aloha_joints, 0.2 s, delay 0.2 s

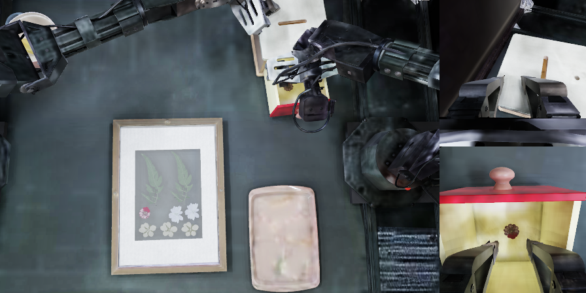R joints -40 -5 41 1 53 -136, 179 -248 57, 1 1 -100, -11 99 1, 34. L joints 28 52 -47 -7 32 9, 328 -198 122, 30 -73 -62, -93 -38 -1, 24. Camera -79 -55 810, 14 -4 -99, -1 -100 4
[0.490, 0.916, -0.814, -0.124, 0.561, 0.156, 0.39, -0.692, -0.092, 0.708, 0.011, 0.918, -2.368, 0.55]

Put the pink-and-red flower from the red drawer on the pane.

[0.492, 0.931, -0.835, -0.113, 0.597, 0.142, 0.38, -0.691, -0.050, 0.751, 0.011, 0.845, -2.370, 0.57]
